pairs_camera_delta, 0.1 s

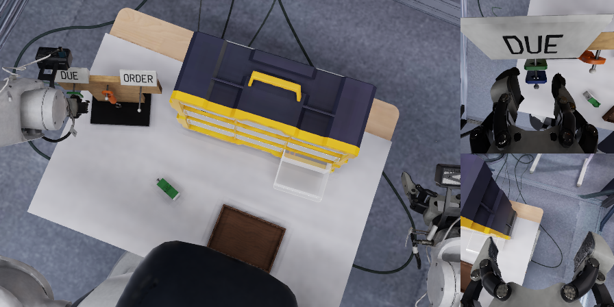R 399 42 1061, 7 -73 68, 100 8 -1, 120. L -357 -109 1243, 1 -12 99, 100 5 -1, 47. Camera 1376, 0 -15 -99

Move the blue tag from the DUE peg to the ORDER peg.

L: position x=+0 y=+1 z=+3 rotation rx=-0.4 ry=-0.1 rz=-0.1 grip=-44
